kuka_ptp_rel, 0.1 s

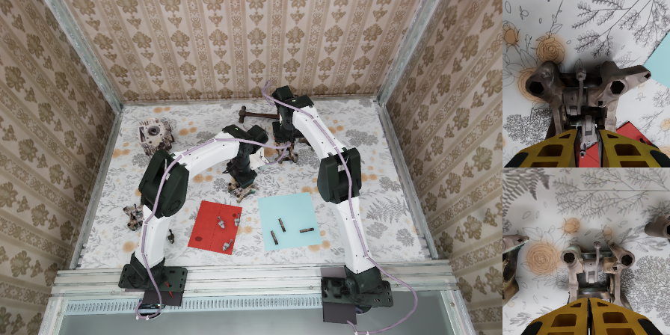R joints 25 141 135 -68 3 15, 492 -87 97, 26 5 -96, 16 -99 -1, 0. L joints -38 121 98 -67 0 12, 319 55 73, -1 0 -100, -76 -65 1, 12. Camera -152 -30 946, 52 6 -85, 7 -100 -3

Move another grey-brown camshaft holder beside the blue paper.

R: PTP_REL {A1 -0.01, A2 0.02, A3 0.06, A4 -0.06, A5 -0.13, A6 -0.04}
L: GRIP(11.6)
